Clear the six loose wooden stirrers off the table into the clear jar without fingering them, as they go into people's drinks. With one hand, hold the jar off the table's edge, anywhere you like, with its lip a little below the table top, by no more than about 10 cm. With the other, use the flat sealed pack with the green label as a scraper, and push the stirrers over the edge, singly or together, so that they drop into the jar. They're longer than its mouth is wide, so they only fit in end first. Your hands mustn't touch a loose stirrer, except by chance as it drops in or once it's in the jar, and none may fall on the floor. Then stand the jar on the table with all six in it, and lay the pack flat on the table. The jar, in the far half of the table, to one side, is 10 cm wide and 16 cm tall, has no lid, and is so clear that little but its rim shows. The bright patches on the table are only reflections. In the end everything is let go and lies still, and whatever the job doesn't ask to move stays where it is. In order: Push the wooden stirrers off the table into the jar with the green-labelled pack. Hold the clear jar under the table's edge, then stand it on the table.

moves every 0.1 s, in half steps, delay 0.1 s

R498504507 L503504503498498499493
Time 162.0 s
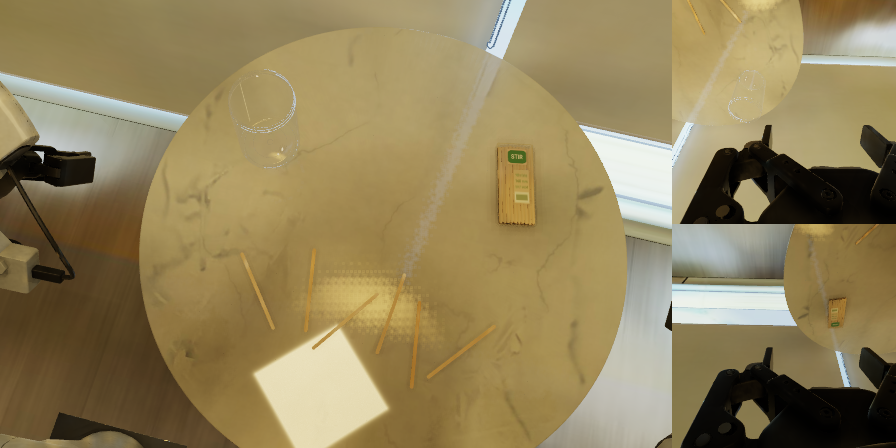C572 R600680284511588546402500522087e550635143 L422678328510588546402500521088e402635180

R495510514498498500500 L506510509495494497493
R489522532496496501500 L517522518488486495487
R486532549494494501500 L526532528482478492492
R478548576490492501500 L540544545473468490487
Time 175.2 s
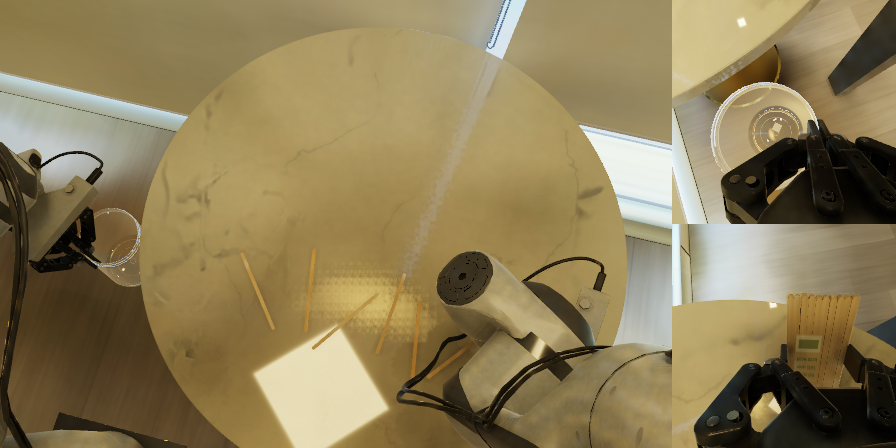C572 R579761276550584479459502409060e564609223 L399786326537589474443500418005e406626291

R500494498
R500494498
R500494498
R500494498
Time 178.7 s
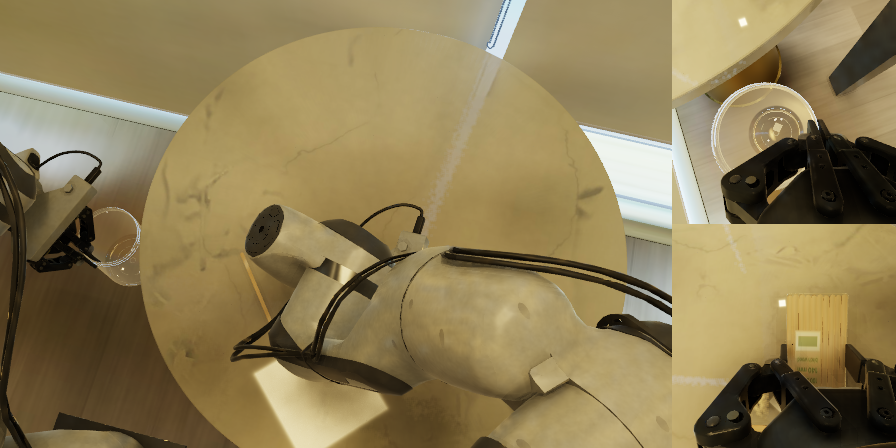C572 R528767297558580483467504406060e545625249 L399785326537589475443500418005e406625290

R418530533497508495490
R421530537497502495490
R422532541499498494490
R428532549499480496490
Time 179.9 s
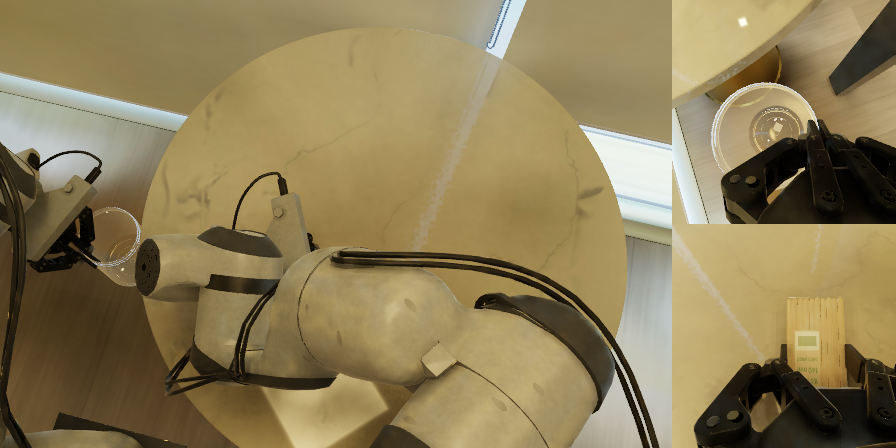C572 R498769317563575520526504403060e529638255 L399785326537589475443500418005e406625290

R422532532498426499490
R421532520498426500490
R422530510498426500490
R423528499498428500490
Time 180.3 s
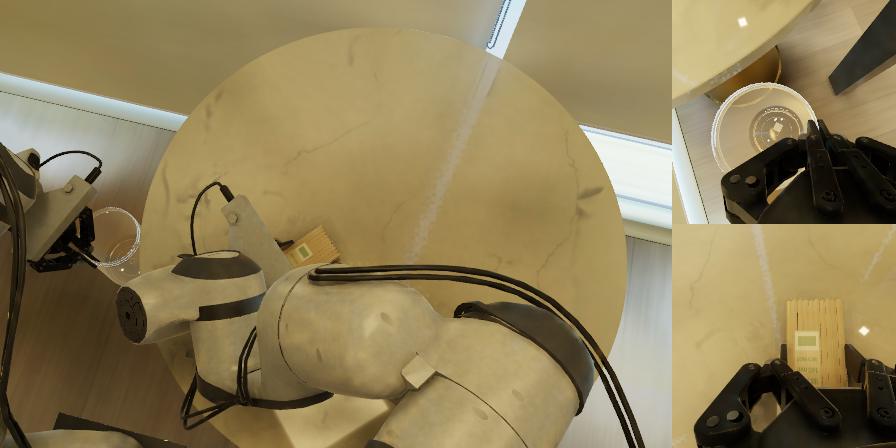C572 R485770323552574542560504420060e526639253 L399785326537589474443500418005e406625290

R427524490498430499490
R442518482498444499490
R457514476496456501490
R476502479487474507490
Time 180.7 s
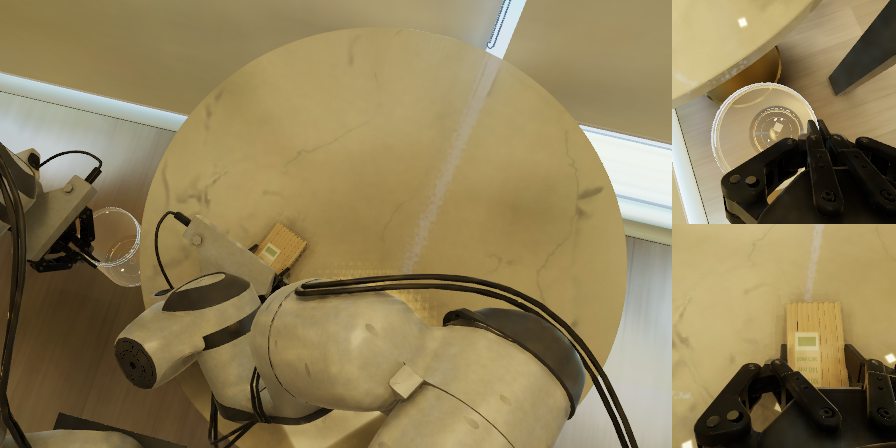C572 R473772323536574557582504443060e525638252 L399785326537589474443500418005e406625290

R492492485479488514490
R513480495461500526490
R531472500445508537490
R550476495436516549490
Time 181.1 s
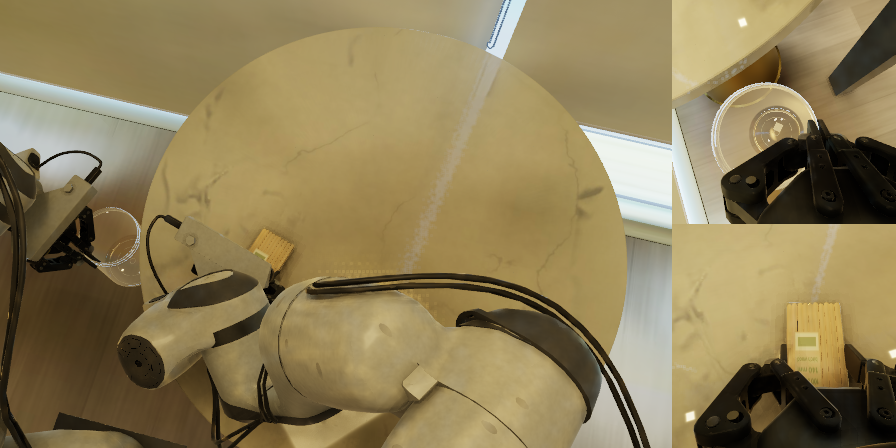C572 R470771321528582551586503449060e529635252 L399785326537589474443500418005e406625290

R563484488432522557490
R570498474429526563490
R567508464430528565490
R560512462430528567490
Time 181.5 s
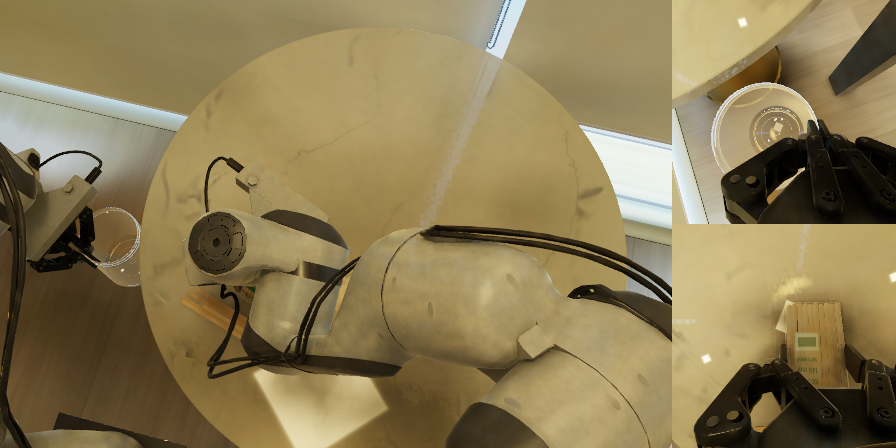C572 R479767321507598516578504438060e547631256 L399785326537589474443500418005e406625290

R556516461432528567490
R537528466438526563490
R521540470445524559490
R502544475456518546490
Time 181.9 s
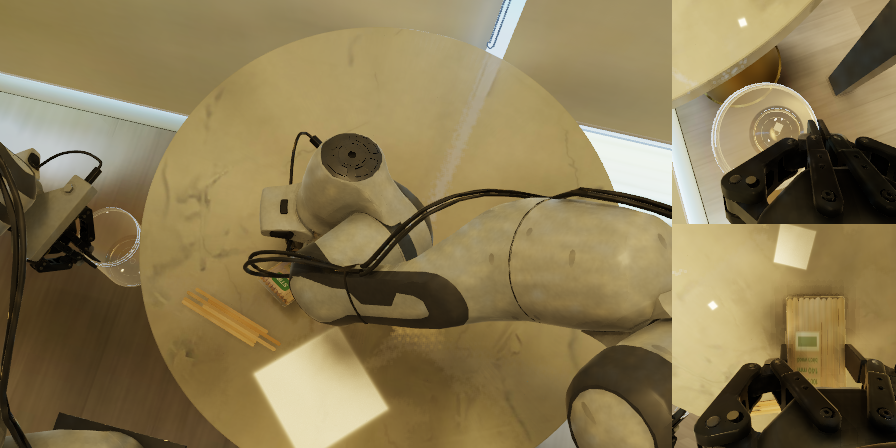C572 R489766318479597487568505427060e569632261 L399785326537589474443500418005e406625290

R488544478468512537490
R481536484479508524490
R481528490486506516490
R484520494490504509490
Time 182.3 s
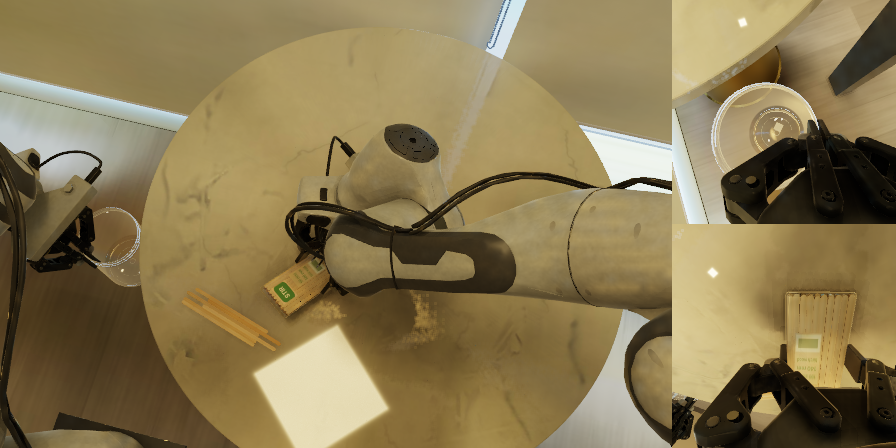C572 R490770316463590476563505423060e581640266 L399785326537589474443500418005e406625290

R488514495491504506490
R491512496493504506490
R491512498493504506490
R494512500495502505490
